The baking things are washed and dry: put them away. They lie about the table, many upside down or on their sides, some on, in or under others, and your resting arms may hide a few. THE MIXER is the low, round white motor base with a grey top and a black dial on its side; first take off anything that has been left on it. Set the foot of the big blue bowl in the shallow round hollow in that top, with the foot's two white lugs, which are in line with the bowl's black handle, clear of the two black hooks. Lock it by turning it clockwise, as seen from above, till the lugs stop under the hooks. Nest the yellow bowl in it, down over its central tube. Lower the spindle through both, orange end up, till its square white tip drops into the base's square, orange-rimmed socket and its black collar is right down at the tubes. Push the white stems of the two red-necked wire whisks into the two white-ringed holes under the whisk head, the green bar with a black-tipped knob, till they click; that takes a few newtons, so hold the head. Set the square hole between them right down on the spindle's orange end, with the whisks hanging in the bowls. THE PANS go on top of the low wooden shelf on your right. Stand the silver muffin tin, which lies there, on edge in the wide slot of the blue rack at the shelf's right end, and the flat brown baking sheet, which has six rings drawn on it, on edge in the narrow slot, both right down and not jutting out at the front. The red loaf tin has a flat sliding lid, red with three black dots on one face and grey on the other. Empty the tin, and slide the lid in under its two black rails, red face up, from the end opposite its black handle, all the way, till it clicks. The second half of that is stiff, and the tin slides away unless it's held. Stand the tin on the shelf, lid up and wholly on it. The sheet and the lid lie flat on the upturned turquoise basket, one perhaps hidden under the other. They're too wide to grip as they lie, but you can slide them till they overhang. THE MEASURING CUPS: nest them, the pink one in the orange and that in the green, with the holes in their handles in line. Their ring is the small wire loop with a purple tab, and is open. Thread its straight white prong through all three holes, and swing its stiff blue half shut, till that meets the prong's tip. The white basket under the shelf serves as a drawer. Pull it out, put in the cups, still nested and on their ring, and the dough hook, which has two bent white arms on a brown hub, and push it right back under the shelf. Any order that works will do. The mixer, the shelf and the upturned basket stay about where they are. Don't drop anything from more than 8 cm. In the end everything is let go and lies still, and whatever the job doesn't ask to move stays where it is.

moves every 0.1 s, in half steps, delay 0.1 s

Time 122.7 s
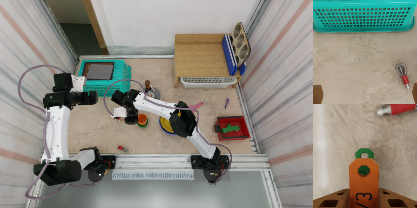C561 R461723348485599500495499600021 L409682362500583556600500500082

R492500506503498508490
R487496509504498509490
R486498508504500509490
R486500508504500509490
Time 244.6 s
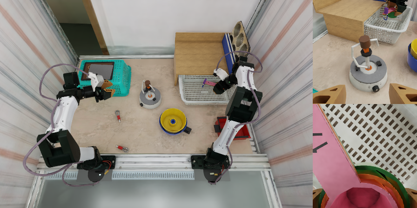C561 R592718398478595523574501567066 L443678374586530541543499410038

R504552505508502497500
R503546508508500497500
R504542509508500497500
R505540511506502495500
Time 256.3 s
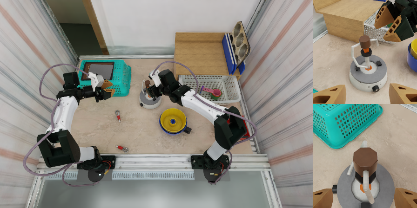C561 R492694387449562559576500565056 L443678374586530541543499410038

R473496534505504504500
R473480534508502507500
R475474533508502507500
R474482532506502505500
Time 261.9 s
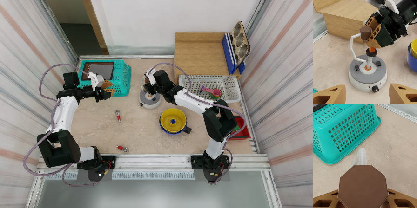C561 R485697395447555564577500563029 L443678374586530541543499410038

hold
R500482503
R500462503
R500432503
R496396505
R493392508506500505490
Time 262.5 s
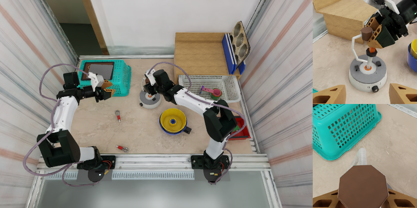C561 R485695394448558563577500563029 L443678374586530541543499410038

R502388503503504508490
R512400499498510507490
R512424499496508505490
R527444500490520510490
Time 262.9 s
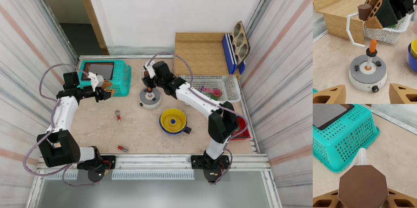C561 R485682395447556564578502562029 L443678374586530541543499410038

R541464502485532513490
R555476507481542519490
R561476512481548521490
R565476514482552523490
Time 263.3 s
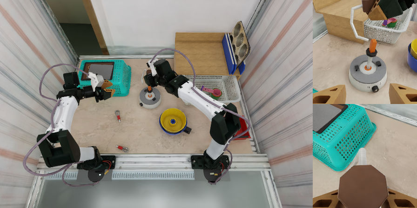C561 R489680394451559564584513552029 L443678374586530541543499410038

R565484514481552521490
R565492512481552521490 L520510503501494504500
R568498512478552521490 L542520506500490507500
R569498509478554521490 L557530510501484512500
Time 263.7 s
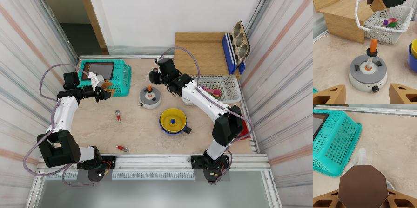C561 R497679395460562568592529527029 L446681374586531541544498410038

R569500509477554519490 L559524516504478512500
R568500508479554518490 L551518529508472514500
R568496508480554520490 L546518536509468513500
R569488509481554521490 L546516539509466513500
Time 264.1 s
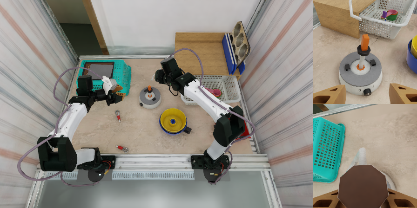C561 R505682395469567567592538504029 L456686373583537542546498411038

R567482510483554520490 L544516537511466512500
R567476510483552520490 L543512538512466513500
R564478510483552520490 L541514539514464512500
R565488507481552519490 L542518541511464512500
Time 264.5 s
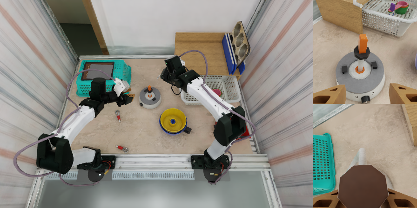C561 R513683396477572565585547478029 L467691374576543549553503415038

R564496506479552518490 L542526544508464511500
R564502506477552517490 L536526543508464511500
R565504507477552517490 L529518543510466510500
R562512507475550516490 L520504540512470506500
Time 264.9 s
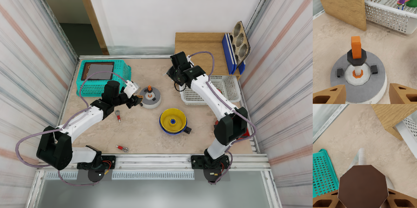C561 R522681396484576563571553454029 L476697375568549555560507420038

R559522506472550516490 L511494539514474502500
R556528506469548515490 L503482538513480498500
R555530504467546516490 L499474533515484497500
R553528501467546516490 L498472528514488495500
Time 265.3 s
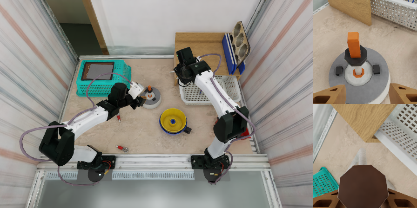C561 R532681398491582557549553431029 L478701377561552560565509425038

R553528498467546519490 L502472526514490495500
R552528497467544519490 L502472523514492495500
R552530497466544518490 L502474523512492496500
R551530495466544518490 L504476519511494495500
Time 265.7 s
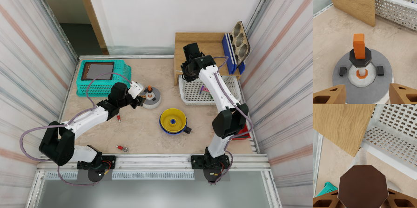C561 R539682398493587550529549418029 L478700378560551562567511426038

R550530493464544519490 L503480515508496497500
R550534491464544519490 L504484509505498496500
R550536491464544519490 L502488506
R542552489467538516490 L502492503
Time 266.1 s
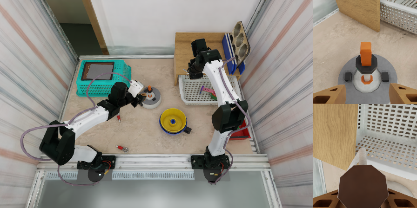C561 R548683400493591540501540408029 L478698380559547565569512428038

R532562489469530512490
R522566489474522509490
R513572488476514505490
R509572489480508503490
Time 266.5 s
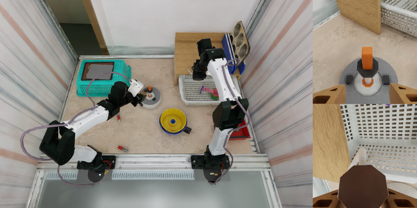C561 R552687399492593535487533407029 L479697380559547565569512429038

R506560498487504499490
R504546505492502499490
R505538506
R505536506
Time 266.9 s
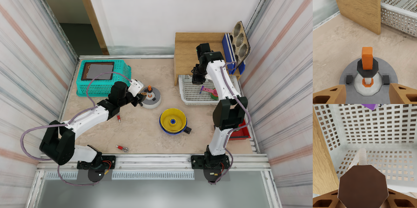C561 R552694397491595530485528405029 L479697380559547565569512429038

R505538504
R505534504
R505526504
R505522504
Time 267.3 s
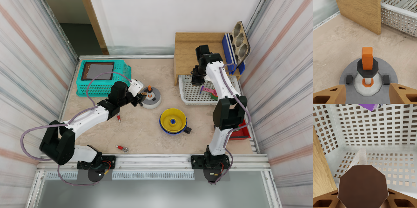C561 R552697398491595529485528405029 L479697380559547565569512429038

R507518502
R507518500
R506518498
R506518498
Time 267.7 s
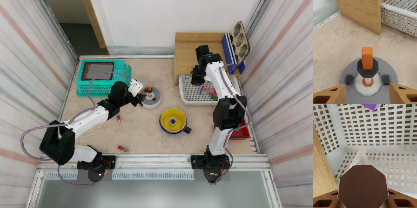C561 R552697398491595530485528405029 L479697380559547565569512429038

R506518498
R506516498
R504516499
R502512499
R502508499
R500504497
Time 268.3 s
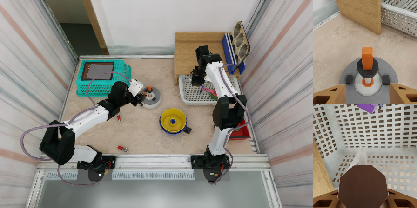C561 R552699398492596528484527405029 L479697380559547565569512429038

hold
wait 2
R498516514508500501490 L500504500495498506500
R497534530516500501490 L501508502488498511500
R495548531516500501490 L501516502478498521500
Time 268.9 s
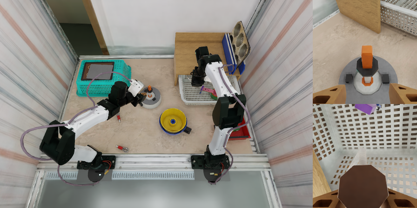C561 R553702398492596527484525405029 L479697380559548565569512428038

R496542532518500501490 L500526497468498528500
R496538528517500503490 L515516511478498524500
R498536521514500502490 L527508523486498515500
R499526518511500502490 L529502526494500509500
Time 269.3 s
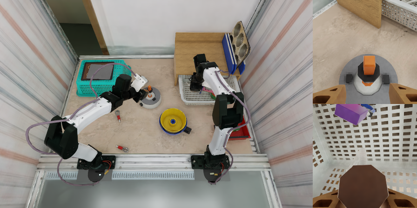C561 R553713398492596527484525405029 L482696384554559560568510428038

R497522517511500502490 L524516522496500508500
R499524516510500500490 L519528519498500507500
R498518514508500501490 L511530509496500505500
R499516516508500501490 L511526509
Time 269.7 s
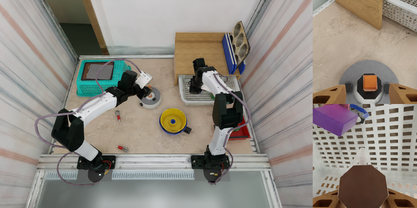C561 R553720397492596527484526405029 L486699388552563558568510427038

R499514518508500501490 L511512512
R499516516507500500490 L512504513
R498516511 L513504511
R499514508503500500490 L513502511
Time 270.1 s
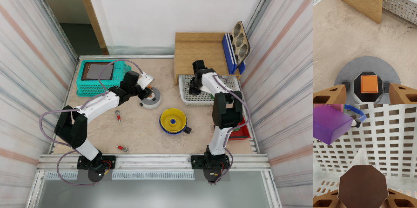C561 R553722398492596528484527405029 L486702388552565556568510427038

R500514507 L513500511504500499500
R499512506 L513500511
R500514503502500499490 L511500512
R501510504 L510498510
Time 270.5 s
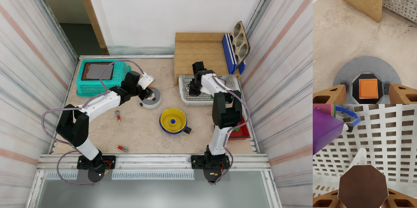C561 R553725397492596527484525405029 L487703389551565556567510427038

R499504508 L509496509
R499502508 L509494509506500498500
R499500508 L509492509506500498500
R499500508 L509492509506500498500
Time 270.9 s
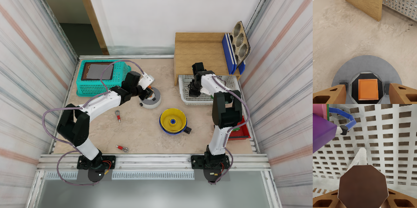C561 R553726396492596526484525404029 L487704389551566555567509427038

R499500508 L509492509506500498500
R500500507 L508492507506500498500
R499500506 L505494504
L502496503
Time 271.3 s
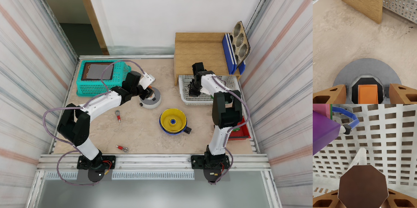C561 R553726397492596528484526405029 L488703390551565556567510427038

hold
hold
hold
L499504498
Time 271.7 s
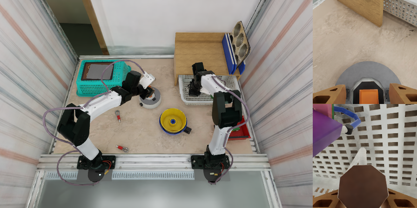C561 R553726398492596528484527405029 L488703390552563558568511427038

L499504498
hold
L499504498
L499504498
L499504498
L499504498
L499504498
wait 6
R500502500 L499502498498500501484
R500504500 L499502498498500501484
R500504500498500501514 L499502498498500501469
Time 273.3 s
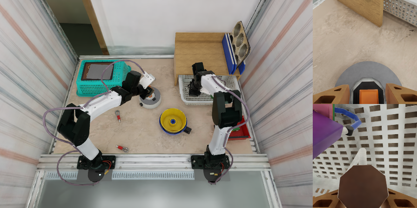C561 R553726398492596528484527405029 L488703390552563558568511427027

R500504500498500501508 L499502498498500501477
R500502500500500500507 L499502498498500501487
L499502498498500501487
L499502498498500501487
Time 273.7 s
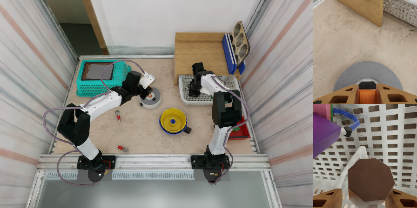C561 R553727398492596528484526405037 L488703390552563557568511427014

hold
hold
R500500500500500500518
R500500500500500500518
R500500500500500500510
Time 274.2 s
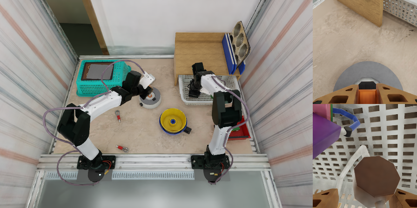C561 R553727398492596528484526405055 L488703390552563557568511427014

hold
hold
hold
hold
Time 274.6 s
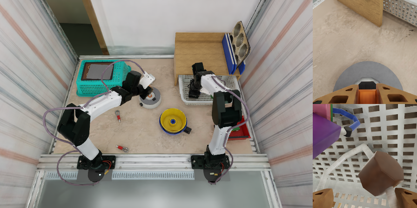C561 R553727398492596528484526405055 L488703390552564557568511427014

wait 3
R501490492497500500500 L498504497496500501490
R501482482493500500500 L496506495490500500490
R500470480493500500500 L496512491483502500490
R500458483 L495516486474504499490
R501448477494500499500 L494512492473502497490
R502442472493500500500 L490508500473500497490
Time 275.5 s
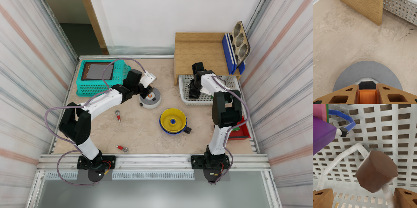C561 R553726396493596525484524404055 L489703391551566555567509427014

R504428465490500500500 L490498500478500497490
R503410463490500500500 L489488498482500496490
R501392482500494497500 L487486492484500499490
R501384494509488496500 L488486487486500501490
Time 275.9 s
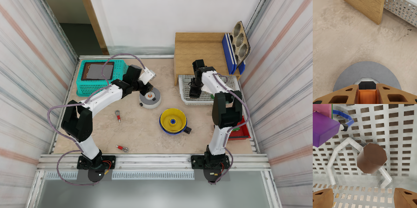C561 R553720395493597522485520403055 L488701393552569550568503426014

R503396498511486495500 L488492484486500501490
R506404474512484493500 L491482484487500499490
R504410448511484495500 L494468485489502498490
R505428419512476489500 L491440491498502494490
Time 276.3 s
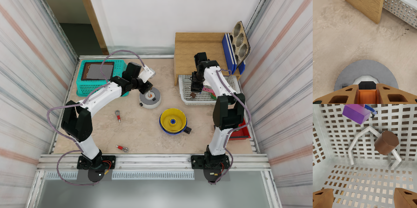C561 R553707397493596528489527404055 L487698392550572547568501426014

R507456401511466485500 L494410502509500486490
R505484412505468484500 L496410508515500484490
R507492421509462481500 L479420488519502479490
R508492422512458479500 L459424468523504473490
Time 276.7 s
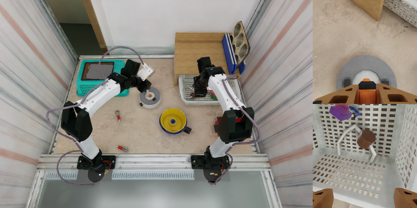C561 R555702383495595531504531405055 L485694391549574546568500427014

R507490438511464482500 L461432467523506473490
R505480439517462483500 L461438467527508473490
R506484436519458481500 L465444469532510469490
R505492442514464482500 L476456473528510474490
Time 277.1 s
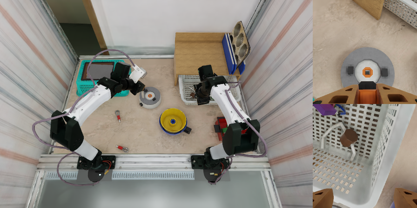C561 R556703371496594533523533408055 L476692384553569549569497428014

R506486441516460481500 L469448471533512474490
R507488438517458480500 L469440471538514470490
R507494445514464482500 L473446473534512475490
R507492445516462481500 L469444468536512474490
